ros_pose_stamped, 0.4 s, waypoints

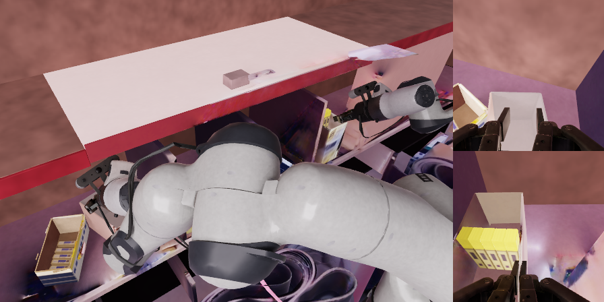R 562 -305 173, 77 -4 -63, -5 -100 0, 4. L 738 571 159, 80 3 -60, 15 -98 16, 36. Camera -31 690 875, 62 -47 -63, -61 -80 0
right_pose: {position: {x: 0.5624, y: -0.3053, z: 0.1732}, orientation: {x: 0.904, y: -0.023, z: 0.427, w: 0.014}}
right_gripper: {position: 0.0043}
left_pose: {position: {x: 0.7378, y: 0.5706, z: 0.1592}, orientation: {x: 0.888, y: 0.105, z: 0.446, w: 0.036}}
left_gripper: {position: 0.0363}

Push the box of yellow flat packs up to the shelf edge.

right_pose: {position: {x: 0.5623, y: -0.3056, z: 0.1731}, orientation: {x: 0.904, y: -0.023, z: 0.427, w: 0.013}}
right_gripper: {position: 0.0000}
left_pose: {position: {x: 0.7593, y: 0.5769, z: 0.1630}, orientation: {x: 0.889, y: 0.083, z: 0.449, w: 0.031}}
